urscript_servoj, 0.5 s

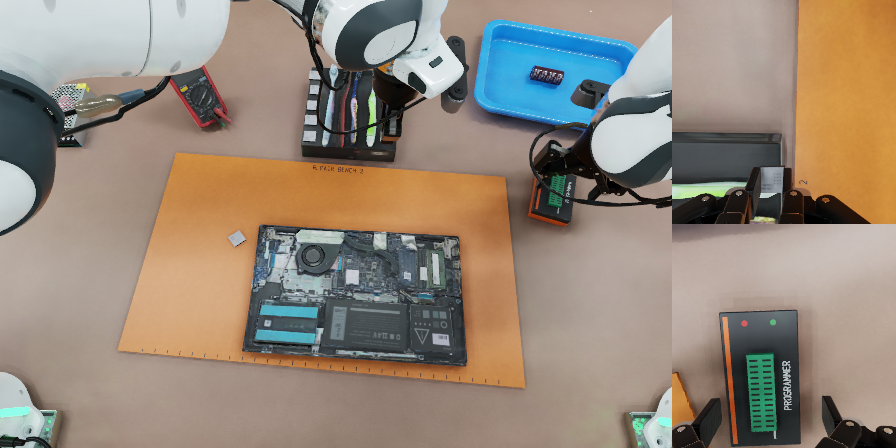R joints 40 8 -20 -153 9 159 32, 385 -393 39, -2 0 -100, -33 -94 1, 85. L joints -51 53 -3 -65 4 118 39, 475 -77 83, 0 0 -100, -100 6 0, 21. Camera -8 8 709, 43 1 -90, 2 -100 0
servoj([0.6984, 0.1400, -0.3457, -2.6699, 0.1597, 2.7806, 0.5559]) # right
rq_move(10) # right
servoj([-0.8976, 0.9328, -0.0518, -1.1346, 0.0734, 2.0672, 0.6763]) # left
rq_move(193) # left

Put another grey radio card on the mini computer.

servoj([0.6633, 0.2382, -0.2955, -2.6196, 0.2526, 2.8387, 0.4846]) # right
rq_move(11) # right
servoj([-0.8900, 1.0261, -0.0522, -1.0331, 0.0698, 2.0611, 0.6842]) # left
rq_move(254) # left
